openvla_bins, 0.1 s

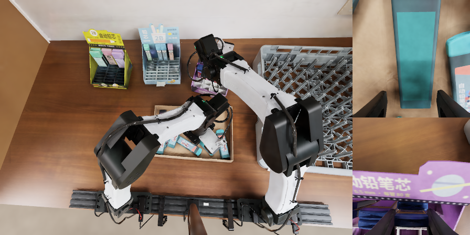R 164 -180 728, 29 -23 93, 93 30 -21, 30. L 88 69 749, 8 36 93, -72 66 -19, 44. Camera 750, -7 -37 -93

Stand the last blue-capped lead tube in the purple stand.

128 128 128 128 128 128 55 128 128 128 128 128 128 118
